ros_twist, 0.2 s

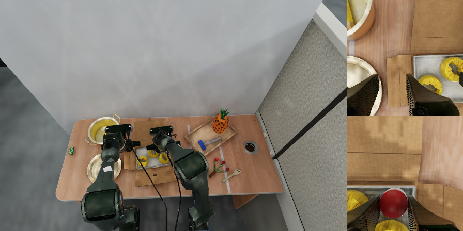R 331 -1 30, 26 -1 -96, 12 -99 4, 31. L 294 184 124, 32 3 -95, 10 -100 0, 34. Camera -122 -37 1001, 56 -2 -83, -3 -100 0

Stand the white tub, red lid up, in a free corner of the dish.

right_twist: {linear: {x: 0.002, y: 0.002, z: 0.000}, angular: {x: 0.00, y: 0.00, z: 0.00}}
right_gripper: {position: 0.021}
left_twist: {linear: {x: 0.000, y: 0.000, z: 0.000}, angular: {x: 0.00, y: 0.00, z: 0.00}}
left_gripper: {position: 0.034}
